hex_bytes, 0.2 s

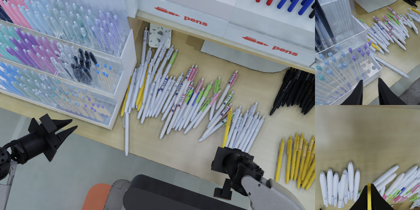R 191 1130 123, -10 92 37, -95 -20 23, 5. L -227 1012 185, 69 50 52, 59 1 -80, 20. Camera 1193, 0 97 23, 100 0 0

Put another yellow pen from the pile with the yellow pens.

8276977BE8578067F1FFF800800800800800800C51
